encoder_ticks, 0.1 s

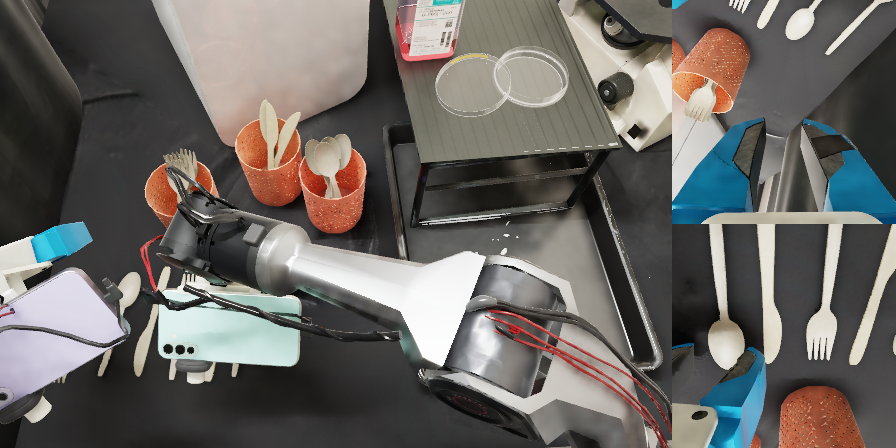R joints 61 123 -99 -11 63 31, 287 110 22, 24 5 -97, 17 98 10, 45. L joints 9 48 -48 0 58 -61, 277 297 188, 59 7 -80, -35 92 -18, 29. Camera 3 -7 715, 46 -1 -89, -7 -100 -3
2740,3445,924,1918,2768,2402,45,2156,2596,1498,2051,2713,1353,29

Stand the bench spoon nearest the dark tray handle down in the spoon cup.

2743,3460,940,1911,2747,2412,39,2156,2596,1498,2051,2713,1353,30
